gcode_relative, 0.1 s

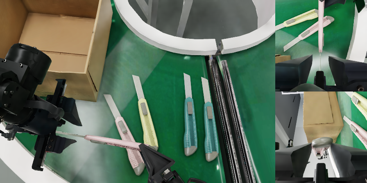R 359 -16 114, 72 69 -7, -8 -1 -100, 36. L 368 131 165, 0 -35 -94, -100 2 0, 31. Camera 266 -15 698, 37 5 -93, 13 -99 0

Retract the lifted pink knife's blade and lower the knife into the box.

T1 G91 G1 X0.0 Y0.0 Z0.0 A0.0 B0.0 C0.0 S20.7
T2 G91 G1 X1.0 Y-3.0 Z-9.5 A0.2 B0.1 C0.1 S29.8
